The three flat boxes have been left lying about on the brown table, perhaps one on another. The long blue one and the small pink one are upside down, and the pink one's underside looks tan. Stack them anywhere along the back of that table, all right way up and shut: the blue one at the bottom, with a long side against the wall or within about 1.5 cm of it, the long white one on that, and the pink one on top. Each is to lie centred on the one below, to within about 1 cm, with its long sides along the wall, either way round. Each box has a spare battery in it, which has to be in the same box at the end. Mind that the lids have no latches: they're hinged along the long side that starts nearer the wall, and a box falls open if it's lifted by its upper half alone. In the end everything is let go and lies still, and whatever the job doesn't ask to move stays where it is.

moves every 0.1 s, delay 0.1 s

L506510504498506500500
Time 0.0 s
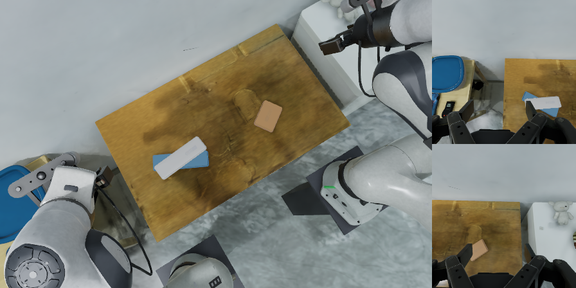C577 R577681361477588541585498553087e638633223 L423680271478588542586497551088e512635148

L511519508496511499500
L518530514493518499500
L523537519492522498500
L519529518494518498500
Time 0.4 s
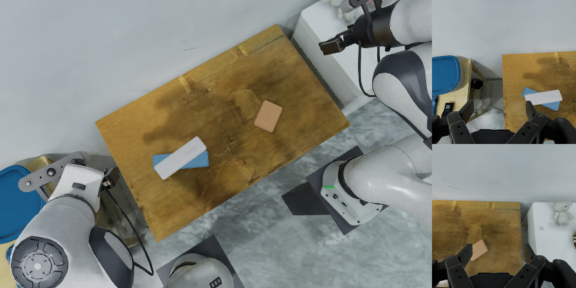C577 R577681361477588541585498553087e638633223 L426685272482590540591499542088e510633148

L519530519494519498500
L519531519494521499500
L514524516495517499500
L516528517494518499500
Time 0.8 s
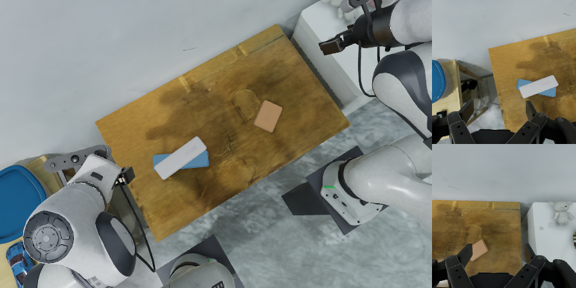C577 R577681361477588541585498553087e638633223 L433695276491593536597500525088e502629149

L517531518493521499500
L514525515495517500500
L516529517494519499500
L517532518493520499500
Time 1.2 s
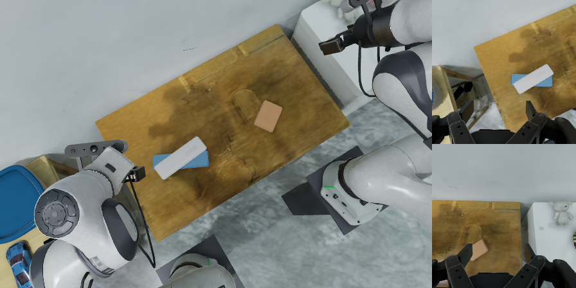C577 R577681361477588541585498553087e638633223 L438703280498595531600499508088e494623153

L514525515495517499500
L515529517494518499500
L517531518493520499500
L513524516494517500500
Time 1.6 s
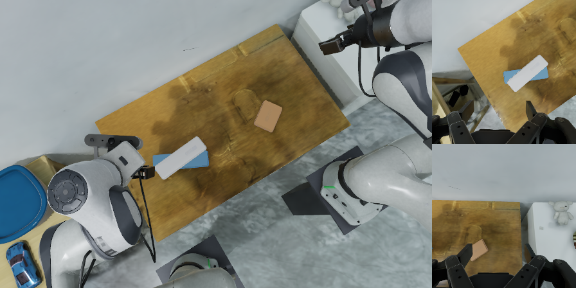C577 R577681361477588541585498553087e638633223 L443712283504597525600498490088e487618159

L515526518493518499500
L515529520493521499500
L512522518494517499500
L514527520494518499500
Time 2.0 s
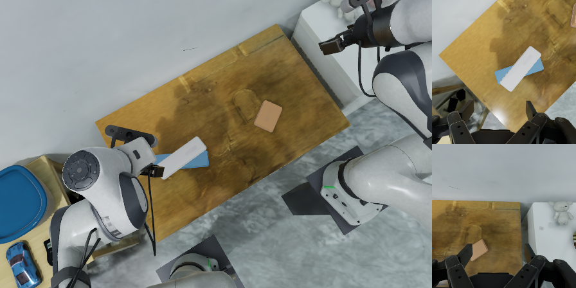C577 R577681361477588541585498553087e638633223 L448721286508598517596497473088e481612169

L516530521493520499500
L513524519494517499500
L516528521493518498500
L518530523493519497500
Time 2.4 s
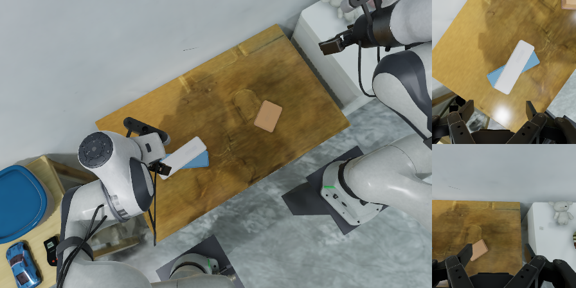C577 R577681361477588541585498553087e638633223 L453730289510599508590494456088e476608181

L515524520495516497500
L516528521494517498500
L517531521493519498500
L515525519495516498500
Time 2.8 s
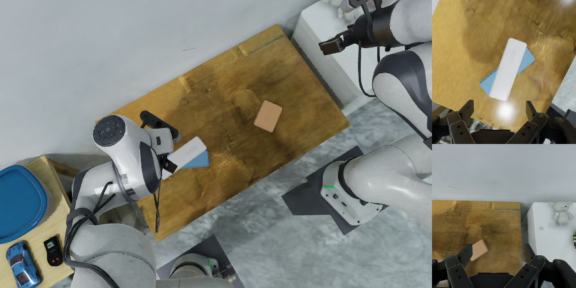C577 R577681361477588541585498553087e638633223 L458738293512599499581490442088e473606195

L515526520495515498500
L513524519495514498500
L513522518495513497500
L512520516496512498500
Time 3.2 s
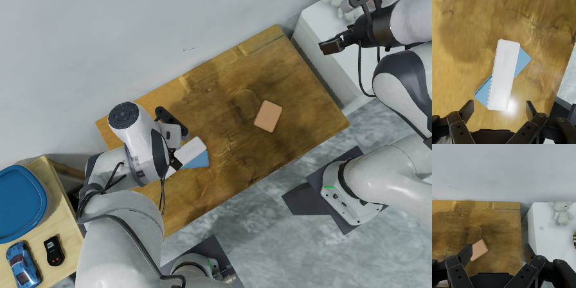C577 R577681361477588541585498553087e638633223 L462745296512599492572486432088e473606207

L509513513497508498500
L508510511498507498500
L508508510498506498500
L509507510499506498500
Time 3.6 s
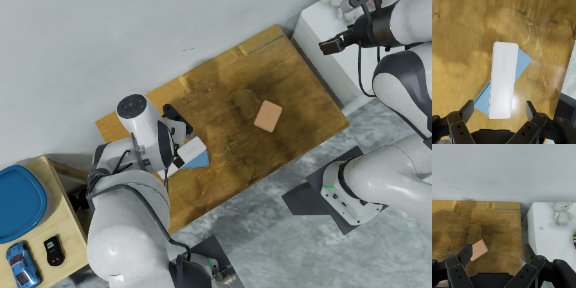C577 R577681361477588541585498553087e638633223 L464750298511598487564483426088e474607217

L510507509498506498500
L511508509498506498500
L511508509498506498500
L511507508498505498500
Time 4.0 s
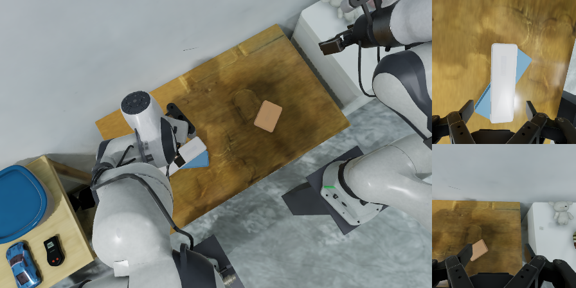C577 R577681361477588541585498553087e638633223 L464752300511598485561482423088e475608220

L509505507499504498500
L508502506499502498500
L506500505
L506499505
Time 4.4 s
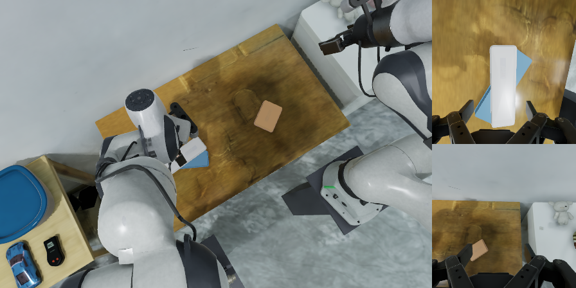C577 R577681361477588541585498553087e638633223 L466754300510598483558481421088e475608223

L506499504
L506499504
L506500503
L504500502
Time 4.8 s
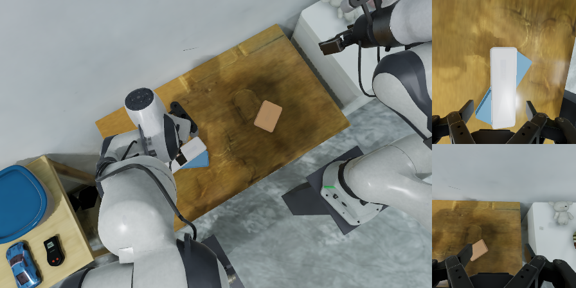C577 R577681361477588541585498553087e638633223 L466754301511598484558480421088e476609223

L502500501
hold
hold
hold
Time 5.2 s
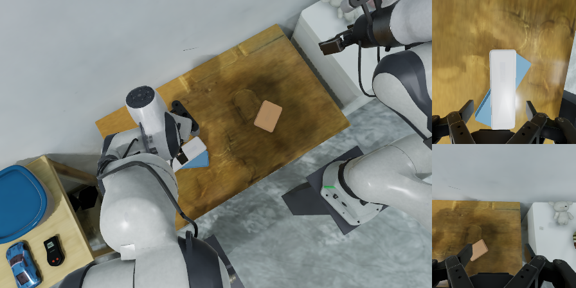C577 R577681361477588541585498553087e638633223 L467754302512598483557479421088e476609224

hold
L502510497
L503519496
L504524495
L504527495
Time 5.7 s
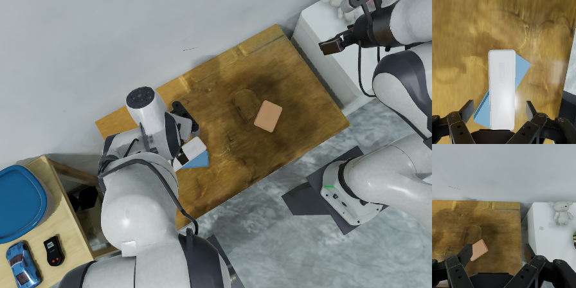C577 R577681361477588541585498553087e638633223 L468756301513598482557478421088e476609226

L503525495
L503520496
L502516496
L502512497
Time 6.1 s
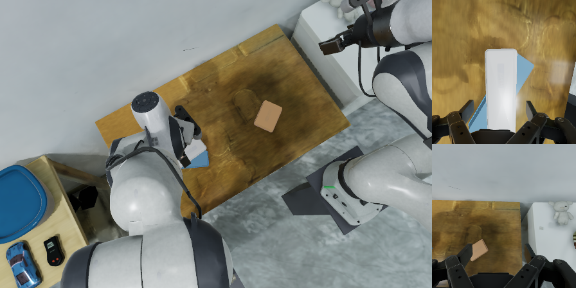C577 R577681361477588541585498553087e638633223 L469763300512597481557477421088e477611231

L501509497
L501509497
L501509497
L501510496
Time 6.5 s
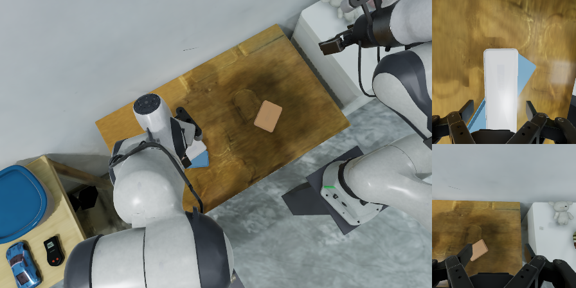C577 R577681361477588541585498553087e638633223 L469765300512597481557477421088e477612233

L501508496
L500506497
L500504497
L500502498
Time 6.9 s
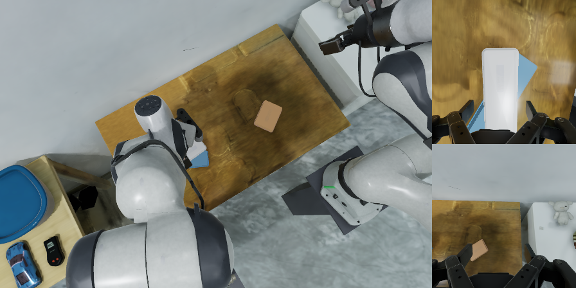C577 R577681361477588541585498553087e638633223 L469767300512597481557477421088e477612234

L500502498
L500502498
L500501497
L500500497
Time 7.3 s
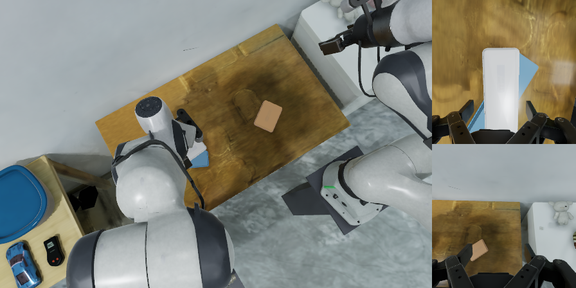C577 R577681361477588541585498553087e638633223 L469767300512598482557479421088e478612234

L500499498
L501498500
L501497500
L501497500
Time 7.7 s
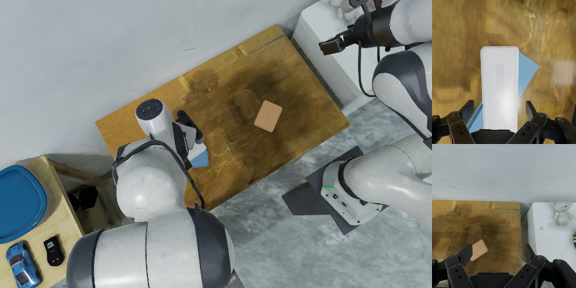C577 R577681361477588541585498553087e638633223 L469768299512598483557479421088e478612234

L500497500
L500497500
L500497500
L500498499
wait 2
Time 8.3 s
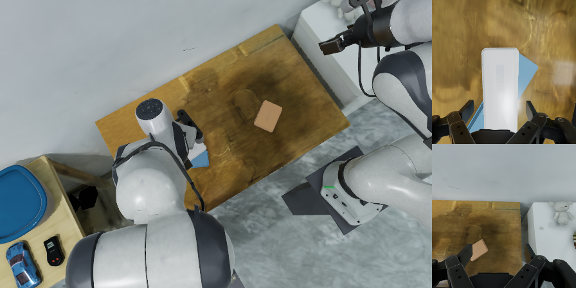C577 R577681361477588541585498553087e638633223 L470767299512598483557480421088e477612234

hold
hold
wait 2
L499500500500500500460
L499500500500500500460
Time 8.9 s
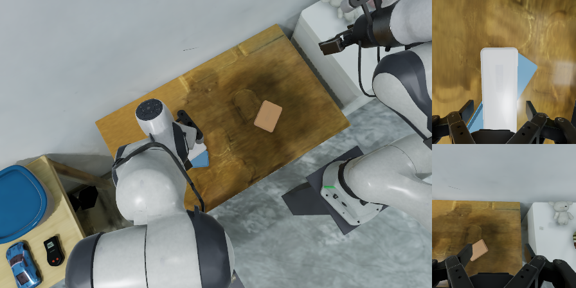C577 R577681361477588541585498553087e638633223 L470767299512598483557480421088e477612233

L499500500500500500460
L500500500500500500460
L500500500500500500460
L500501499499500500460
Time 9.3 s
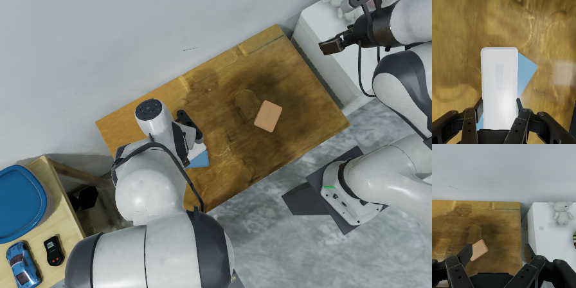C577 R577681361477588541585498553087e638633223 L469767299512598483557480421056e477612233

L500501499499500500460
L500501500500500500460
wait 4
L500485502
L500469503
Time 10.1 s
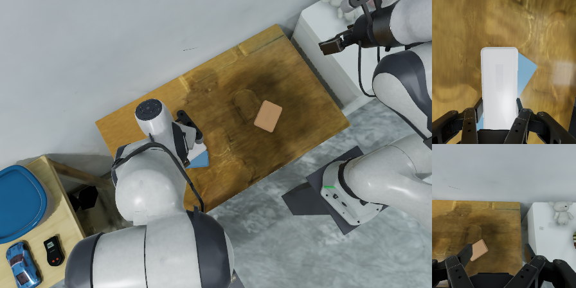C577 R577681361477588541585498553087e638633223 L469767299512598483557479421056e477612233

L499455517500502500490
L497445531500503500490
L493460543500504502490
L490481549500504503490
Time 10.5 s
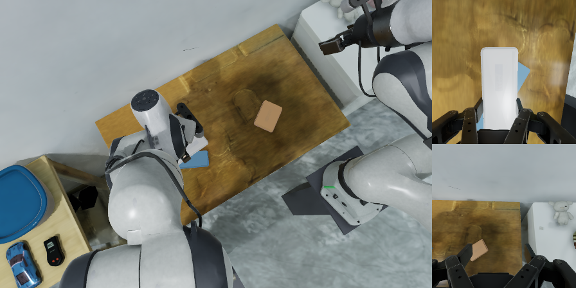C577 R577681361477588541585498553087e638633223 L471759302514598483556478420056e477610228

L488501546498505504490
L488521543497505504490
L488531540496505504490
L489534537496505503490
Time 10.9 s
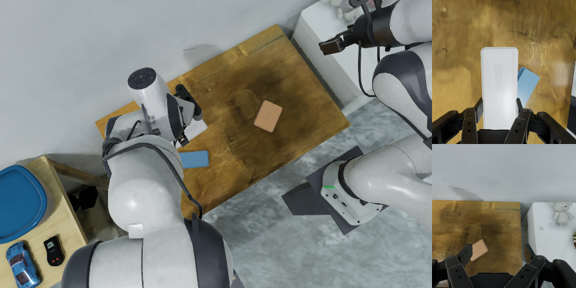C577 R577681361477588541585498553087e638633223 L470753315514598485553480418056e477612232

L490531533497504502490
L492526529498503502490
L494520525
L495516522
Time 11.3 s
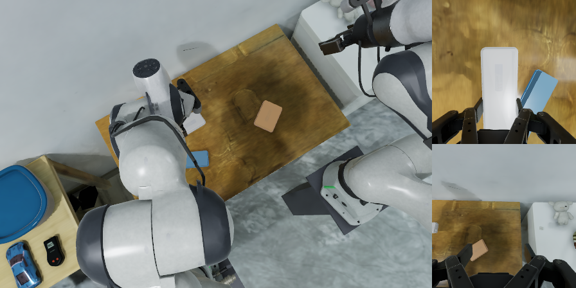C577 R577681361477588541585498553087e638633223 L468760323511598482551479416056e478617243

L496513519500502500490
L497512517
L497512516
L498512516
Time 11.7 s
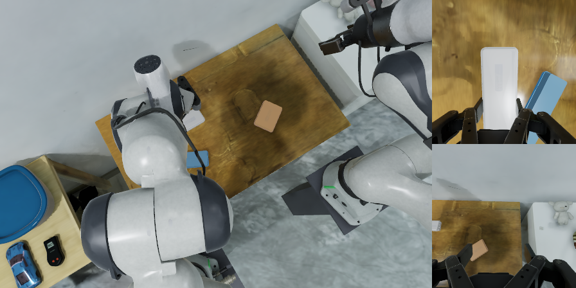C577 R577681361477588541585498553087e638633223 L468763326511598482549479416056e478620248

L498513516
L498511514
L499510511
L499508510
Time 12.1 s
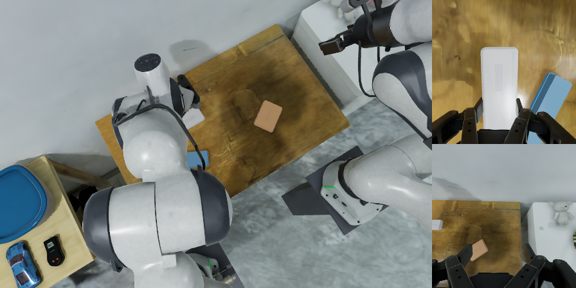C577 R577681361477588541585498553087e638633223 L467765328511598482549479416056e478621250

L499506509
L499505508
L499505508
L499506507
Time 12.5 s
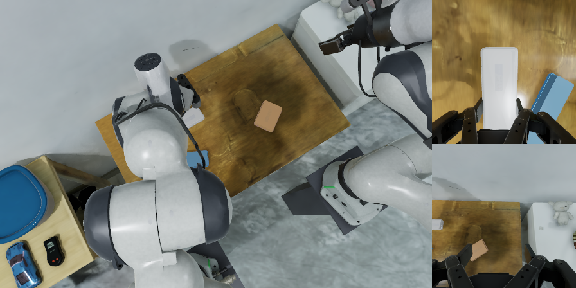C577 R577681361477588541585498553087e638633223 L467765329511598482549479416056e478622250

L499505505
L500503503
hold
hold
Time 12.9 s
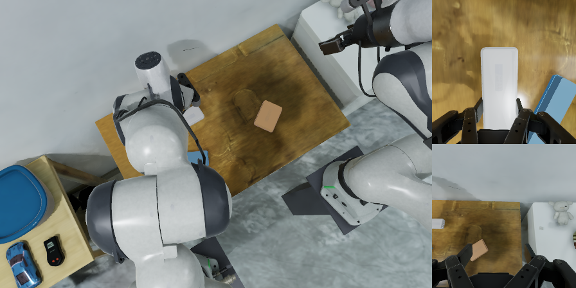C577 R577681361477588541585498553087e638633223 L467767330511598481549479415056e478623252

L500498499
L500498498
L500498498
L500498498
L500498498
L500498498
L500498498
L500498498
R489507507496499501500 L500505499
R477514514493497502500 L499511500
R473515516492497503500 L499514500
R465518520489496504500 L499516501
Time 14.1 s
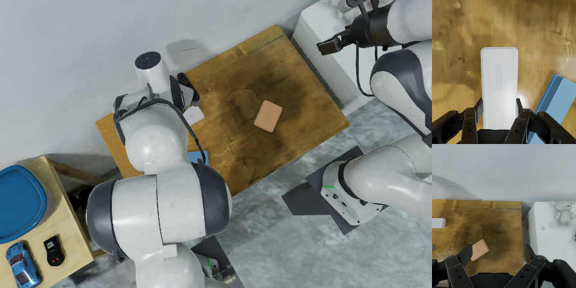C577 R575683362476589539585500553087e638630226 L467767331511598481549478415056e478624253

R460518523488495505500 L499517501
R457519525487494505500 L499517502
R464514522489495504500 L499514502
R463515520490494505500 L499513503
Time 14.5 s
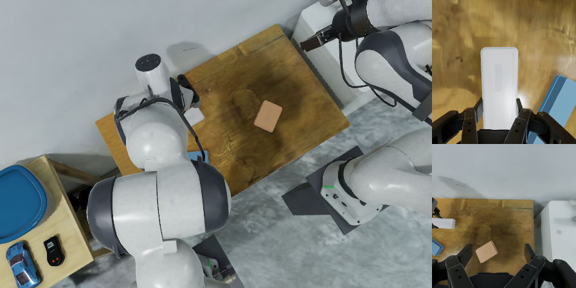C577 R565690366471591528582509556087e637620239 L467770330511598481549478416056e478625254

R461515519490494507500 L499513503
R457517518490493508500 L500513503
R465513515492494507500 L500513503
R464515514492493508500 L500511503
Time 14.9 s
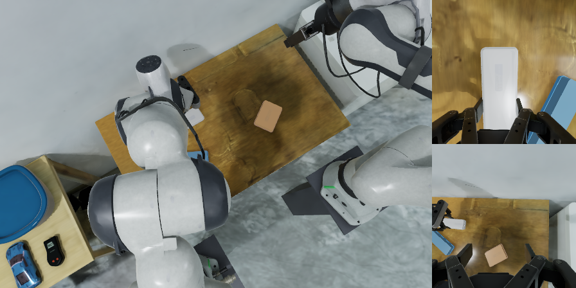C577 R555696370464592517578520559087e634612254 L467771330511598481549478416056e478625255

R461517512492492510500 L499509503
R456519510491491512500 L499508503
R466514509494493508500 L499507504
R465515507495492509500 L499507503
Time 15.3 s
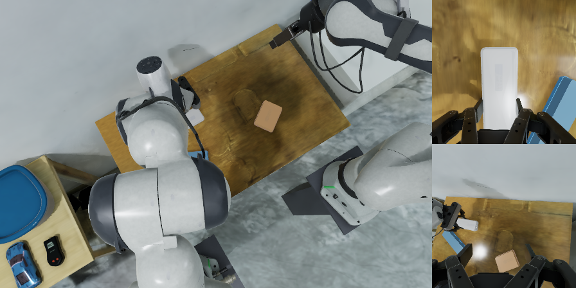C577 R545702372454588506571533563087e631609267 L467772330511598481549478416056e478626255

R462515504495492512500 L499505503
R462514502495491513500 L500503503
R461518498496491515500 L500501502500500500532
R460519495497490517500 L500500502500500500532
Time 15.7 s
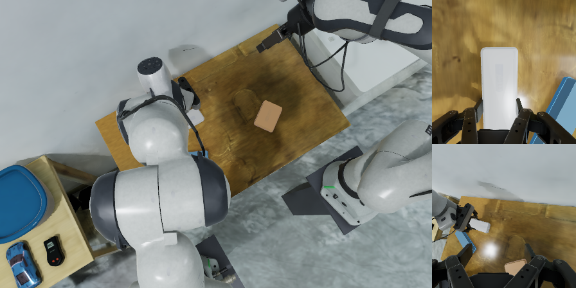C577 R535707371443582496560545566087e626607277 L467774331511598482549479415056e478627256

R467515495498491514500 L500499501500500500532
R468516491499491515500 L500499500500500500525
R466514486499490518500 L500499499500500500513
R472509488499492515500
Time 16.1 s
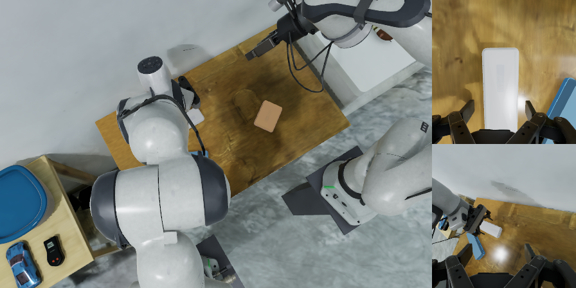C577 R525713368431572489546555570087e620606285 L467774331511598482549479415087e478627257

R475510485500492516500 L499485501
R474509482500492517500 L497470503
R477506484501492516500 L497466503
R478510479501492517500 L498459490499505501500
